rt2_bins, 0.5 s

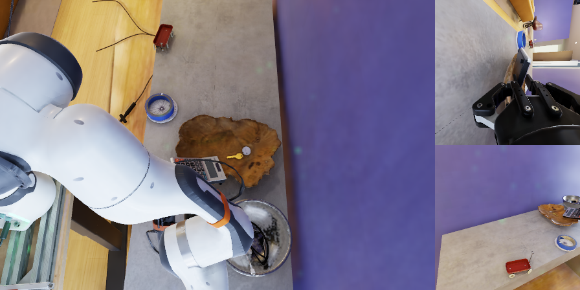R 448 11 85, -9 90 -42, 11 43 90, 26. Camera 492 -321 937, 3 45 -89, 100 -7 0

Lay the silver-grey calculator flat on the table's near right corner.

0 128 128 130 128 128 128 255
